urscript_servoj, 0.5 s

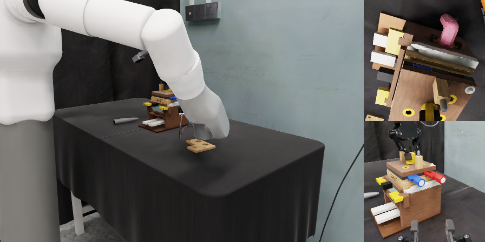R joints 65 55 -116 -74 84 -49 34, 475 -171 128, 50 87 -2, 87 -50 2, 35. L joints -107 5 130 -51 105 -46 47, 552 49 171, 7 -18 -98, 92 38 0, 9. Camera -209 -975 360, 61 75 -26, 77 -63 -1
servoj([1.1400, 0.9681, -2.0289, -1.2894, 1.4634, -0.8628, 0.5864]) # right
rq_move(128) # right
servoj([-1.8607, 0.0943, 2.2622, -0.8979, 1.8408, -0.8097, 0.8252]) # left
rq_move(221) # left

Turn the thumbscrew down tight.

rq_move(129) # right
servoj([-1.7998, 0.0292, 2.2892, -0.7027, 2.2241, -0.2424, 1.2165]) # left
rq_move(255) # left
